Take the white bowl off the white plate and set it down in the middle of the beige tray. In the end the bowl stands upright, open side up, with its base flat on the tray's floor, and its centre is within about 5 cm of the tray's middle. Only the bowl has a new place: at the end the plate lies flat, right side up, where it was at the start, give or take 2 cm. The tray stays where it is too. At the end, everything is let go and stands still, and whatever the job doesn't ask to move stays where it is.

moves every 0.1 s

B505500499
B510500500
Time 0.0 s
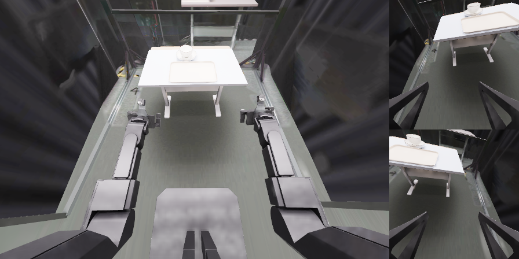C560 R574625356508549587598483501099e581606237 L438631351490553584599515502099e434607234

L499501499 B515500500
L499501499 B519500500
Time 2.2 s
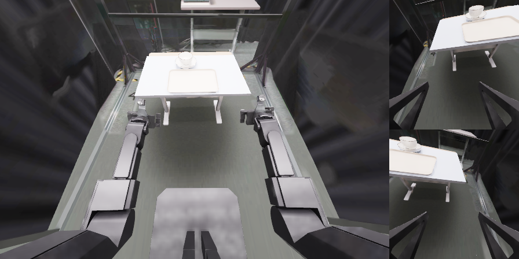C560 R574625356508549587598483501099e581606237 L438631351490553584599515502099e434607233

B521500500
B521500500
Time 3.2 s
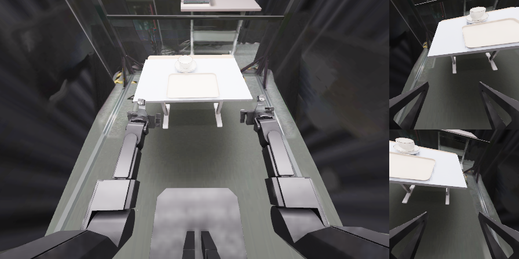C560 R574625356508549587598483501099e581606237 L438631351490553584599515502099e434607233

B521500500
B521500500
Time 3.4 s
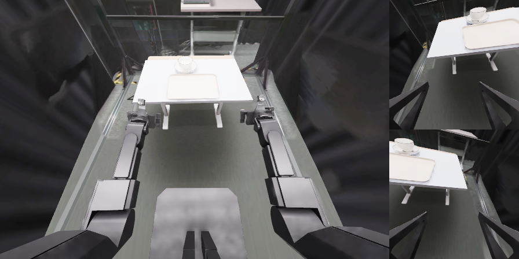C560 R574625356508549587598483501099e581606237 L438631351490553584599515502099e434607233

B521500500
B521500500
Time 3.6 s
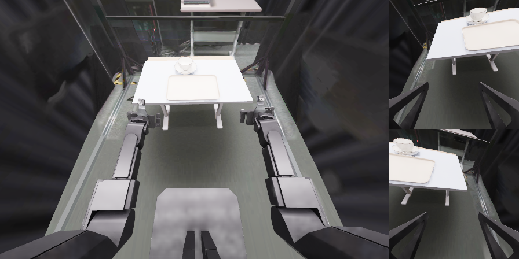C560 R574625356508549587598483501099e581606237 L438631351490553584599515502099e434607233

B521500500
B521500500
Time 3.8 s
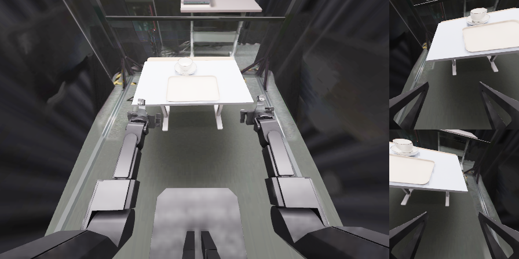C560 R574625356508549587598483501099e581606237 L438631351490553584599515502099e434607233

B521500500
B521500500
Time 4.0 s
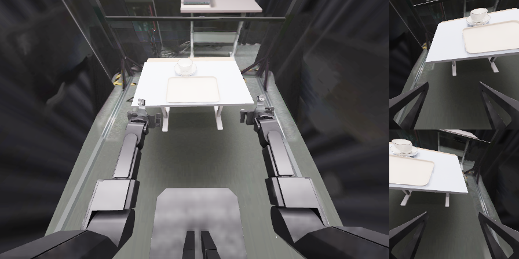C560 R574625356508549587598483501099e581606237 L438631351490553584599515502099e434607233

B521500500
B521500500
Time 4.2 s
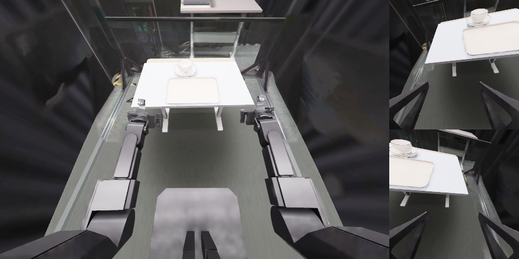C560 R574625356508549587598483501099e581606237 L438631351490553584599515502099e434607233

B521500500
B521500500
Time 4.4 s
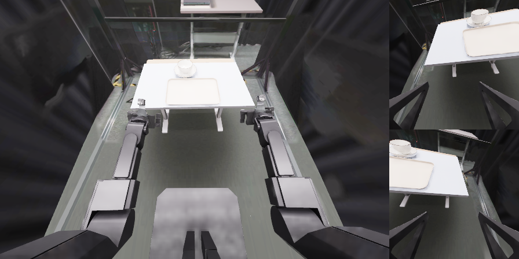C560 R574625356508549587598483501099e581606237 L438631351490553584599515502099e434607233

B521500500
B522500500
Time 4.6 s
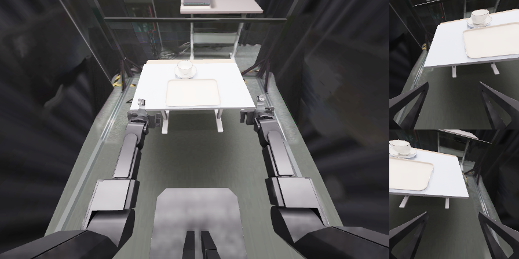C560 R574625356508549587598483501099e581606237 L438631351490553584599515502099e434607233

B522500500
B522500500
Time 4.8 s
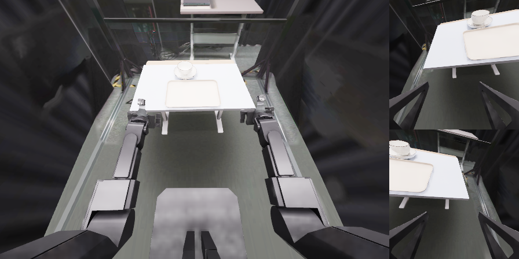C560 R574625356508549587598483501099e581606237 L438631351490553584599515502099e434607233

B521500500
B521500500
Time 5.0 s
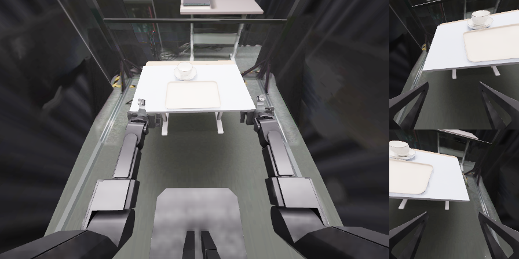C560 R574625356508549587598483501099e581606237 L438631351490553584599515502099e434607233

B521500500
B521500500
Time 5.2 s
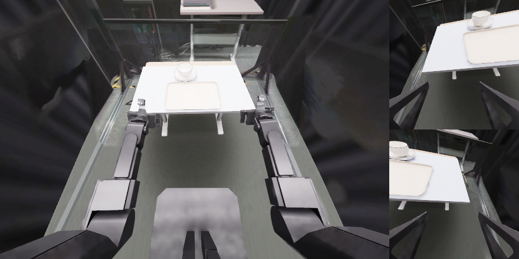C560 R574625356508549587598483501099e581606237 L438631351490553584599515502099e434607233

B521500500
B521500500
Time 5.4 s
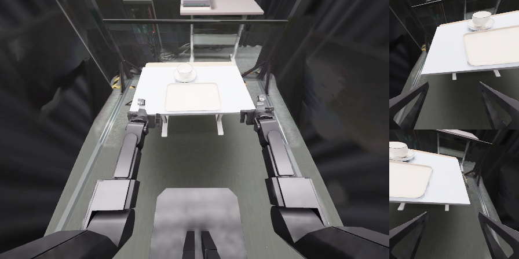C560 R574625356508549587598483501099e581606237 L438631351490553584599515502099e434607233

B521500500
B521500500
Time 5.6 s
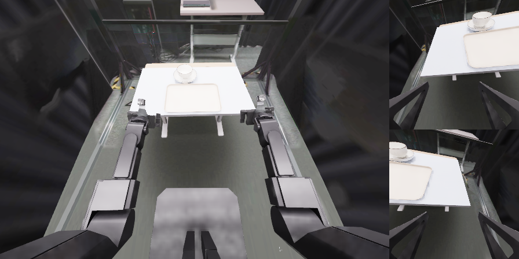C560 R574625356508549587598483501099e581606237 L438631351490553584599515502099e434607233

B521500500
B521500500
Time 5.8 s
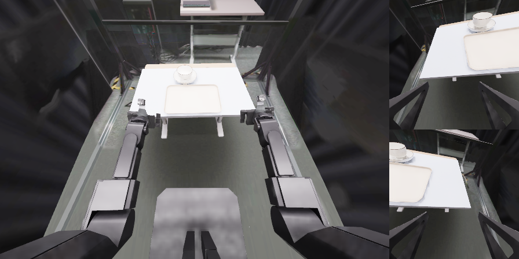C560 R574625356508549587598483501099e581606237 L438631351490553584599515502099e434607233

B521500500
B521500500
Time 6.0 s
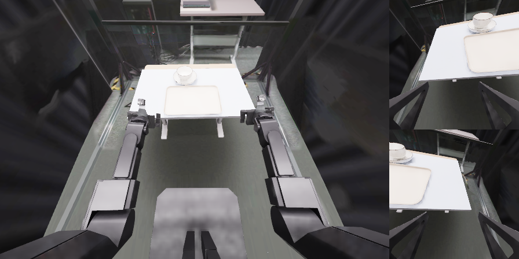C560 R574625356508549587598483501099e581606237 L438631351490553584599515502099e434607233

B521500500
B521500500
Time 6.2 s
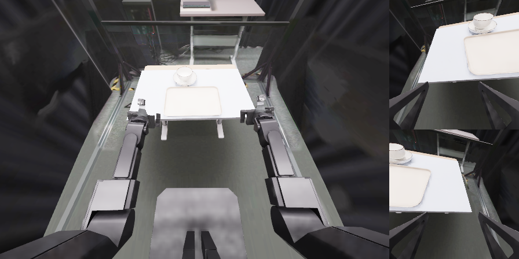C560 R574625356508549587598483501099e581606237 L438631351490553584599515502099e434607233

B521500500
B521500500
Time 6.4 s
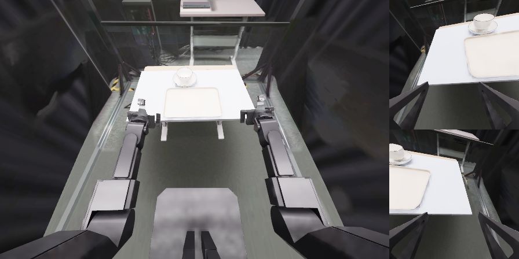C560 R574625356508549587598483501099e581606237 L438631351490553584599515502099e434607233

B521500500
B521500500
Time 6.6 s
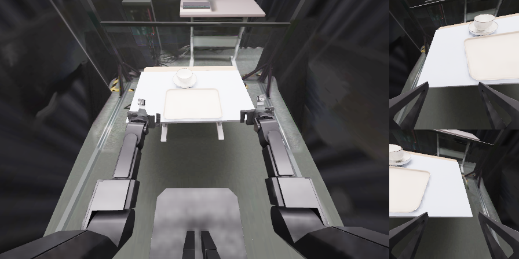C560 R574625356508549587598483501099e581606237 L438631351490553584599515502099e434607233

B521500500
B521500500
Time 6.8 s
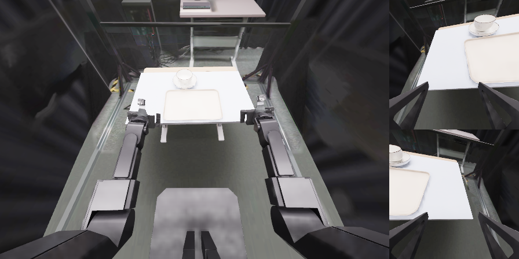C560 R574625356508549587598483501099e581606237 L438631351490553584599515502099e434607233

B522500500
B522500500
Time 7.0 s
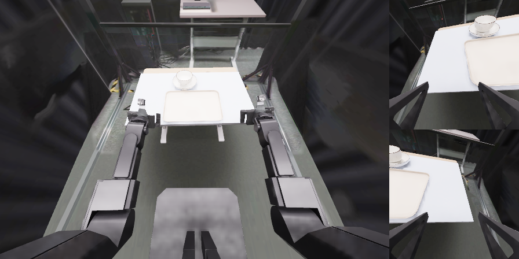C560 R574625356508549587598483501099e581606237 L438631351490553584599515502099e434607233

B522500500
B521500500
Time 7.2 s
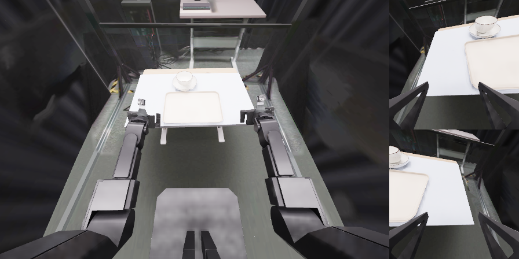C560 R574625356508549587598483501099e581606237 L438631351490553584599515502099e434607233

B521500500
B521500500
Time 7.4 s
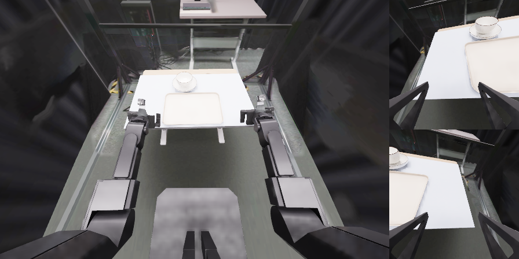C560 R574625356508549587598483501099e581606237 L438631351490553584599515502099e434607233

B521500500
B521500500
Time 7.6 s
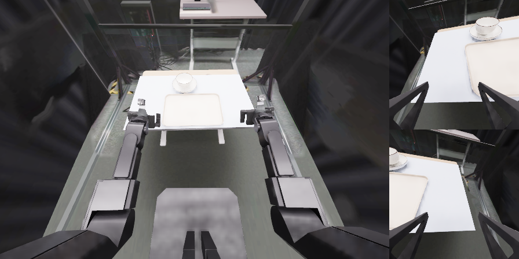C560 R574625356508549587598483501099e581606237 L438631351490553584599515502099e434607233

B521500500
B521500500
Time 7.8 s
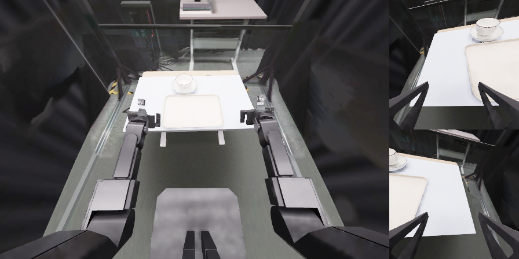C560 R574625356508549587598483501099e581606237 L438631351490553584599515502099e434607233

B521500500
B521500500
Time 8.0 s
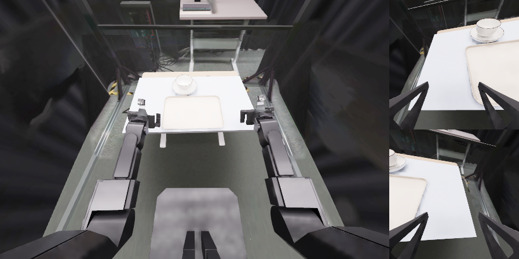C560 R574625356508549587598483501099e581606237 L438631351490553584599515502099e434607233

B521500500
B521500500
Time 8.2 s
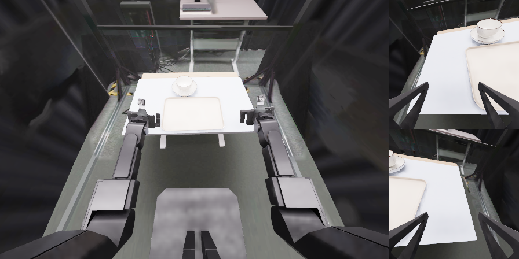C560 R574625356508549587598483501099e581606237 L438631351490553584599515502099e434607233

B521500500
B521500500
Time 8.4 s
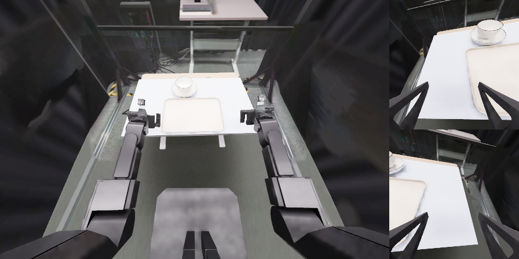C560 R574625356508549587598483501099e581606237 L438631351490553584599515502099e434607233

B521500500
B521500500
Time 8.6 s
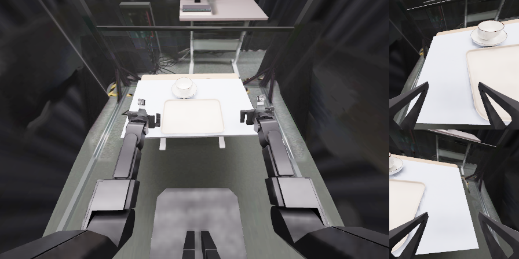C560 R574625356508549587598483501099e581606237 L438631351490553584599515502099e434607233

B521500500
B521500500
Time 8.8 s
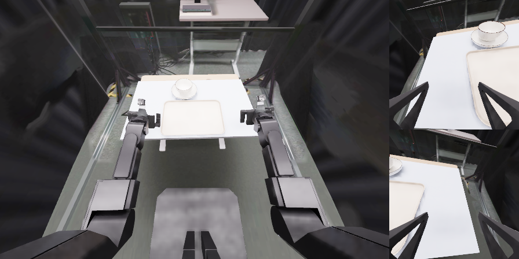C560 R574625356508549587598483501099e581606237 L438631351490553584599515502099e434607233

B521500500
B521500500
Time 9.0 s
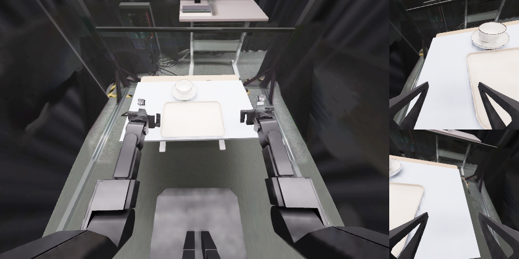C560 R574625356508549587598483501099e581606237 L438631351490553584599515502099e434607233

B521500500
B521500500
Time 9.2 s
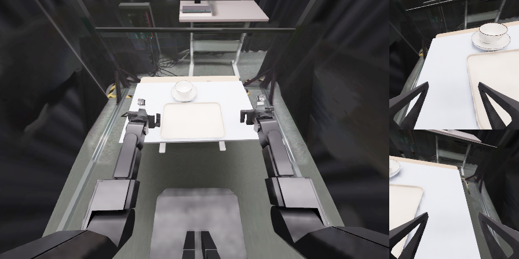C560 R574625356508549587598483501099e581606237 L438631351490553584599515502099e434607233

B521500500
B521500500
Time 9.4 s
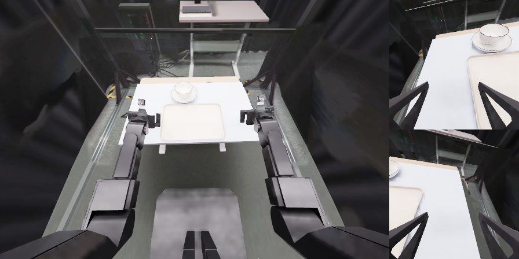C560 R574625356508549587598483501099e581606237 L438631351490553584599515502099e434607233

B521500500
B521500500
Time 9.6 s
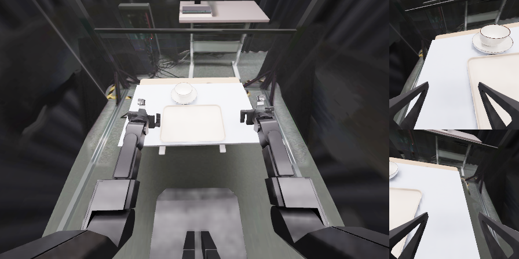C560 R574625356508549587598483501099e581606237 L438631351490553584599515502099e434607233

B521500500
B521500500
